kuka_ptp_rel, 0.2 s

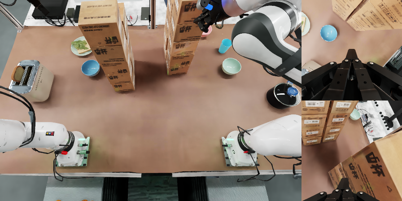R joints 24 -27 14 -118 3 127 -38, 418 -166 570, 49 31 -81, 86 -30 41, 0. L joints -2 -9 1 -86 -17 75 42, 464 454 587, -4 -28 -96, -72 -65 22, 0. Camera -96 15 1025, 36 1 -93, 0 -100 -1

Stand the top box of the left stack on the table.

R: PTP_REL {A1 2.62, A2 4.42, A3 1.18, A4 2.41, A5 -0.11, A6 6.10, A7 -5.65}
L: PTP_REL {A1 -1.12, A2 0.44, A3 0.24, A4 0.90, A5 -2.85, A6 -2.10, A7 5.83}
L: GRIP(0.0)
